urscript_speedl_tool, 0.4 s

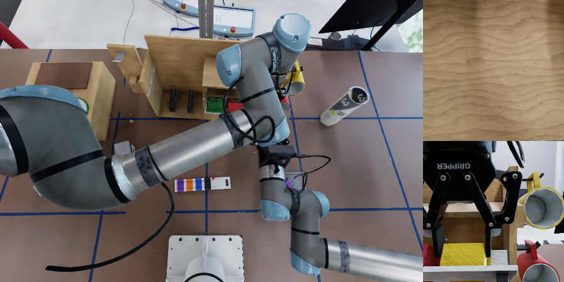R 208 635 300, 6 16 99, 100 1 -6, 13. L 165 602 355, 0 100 4, 100 1 -6, 59. Camera 811, 2 94 34, 100 -2 0

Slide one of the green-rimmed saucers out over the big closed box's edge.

speedl(in_tool([0.004, -0.003, 0.001, 0.00, 0.00, 0.01]), a=5) # right
rq_move(255) # right
speedl(in_tool([-0.039, -0.001, -0.097, 0.00, 0.00, 0.00]), a=5) # left
rq_move(84) # left
